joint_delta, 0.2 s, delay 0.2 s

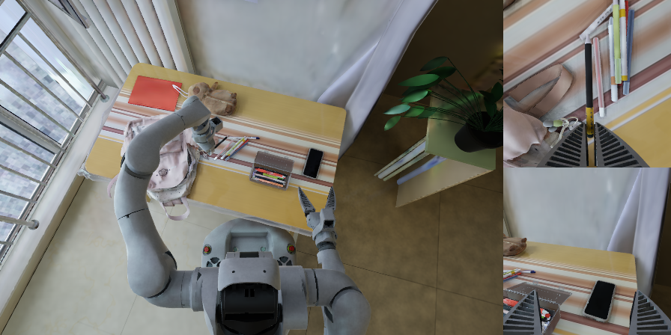R joints -128 3 9 -162 5 -16 6, 335 -265 198, 93 -1 -38, 0 -100 1, 119. L joints -51 23 125 -68 -94 64 -16, 555 184 70, 1 0 -100, -71 -70 -1, 9. Camera 52 2 1277, 33 -1 -94, -1 -100 1

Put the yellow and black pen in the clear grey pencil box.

L495497499478509495495491
